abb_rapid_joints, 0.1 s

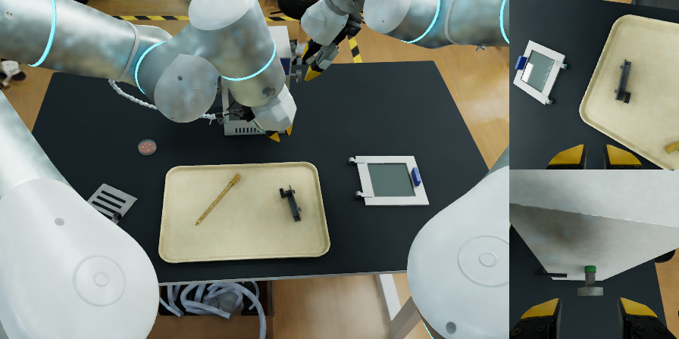R joints -117 47 -18 84 -34 49 7, 928 -138 182, 15 42 -89, 98 2 18, 54. L joints 128 45 2 113 68 58 10, 714 -61 170, 13 -33 -93, -39 85 -36, 16. Camera 76 26 857, 62 -3 -79, -4 -100 1
T_ROB_R: MoveAbsJ [-116.9,46.8,-18.3,84.1,-34.4,48.8,7.0], vmax, fine, tool0;
T_ROB_R: g_MoveTo 54.4;
T_ROB_L: MoveAbsJ [127.9,44.8,2.0,113.0,68.5,58.0,10.1], vmax, fine, tool0;
T_ROB_L: g_MoveTo 15.5;

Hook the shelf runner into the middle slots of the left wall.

T_ROB_R: g_MoveTo 54.7;
T_ROB_L: MoveAbsJ [134.7,35.9,-2.0,112.6,75.6,53.5,10.2], vmax, fine, tool0;
